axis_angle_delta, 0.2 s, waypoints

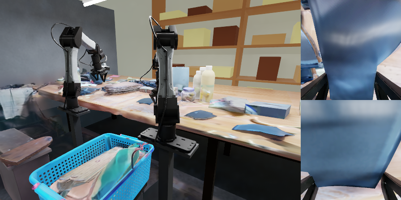R 306 -103 34, -1 -5 -100, -8 -100 5, 86. L 337 476 126, 23 11 -97, 15 -99 -7, 65. Camera -457 -561 316, 78 55 -28, 58 -82 -1

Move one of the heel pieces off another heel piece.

right position: -1.0 0.2 -1.2; rotation: -0.26 0.80 0.54 2.0; gripper: 4.4
left position: -1.2 7.8 0.0; rotation: 0.00 0.04 1.00 13.4; gripper: 2.4
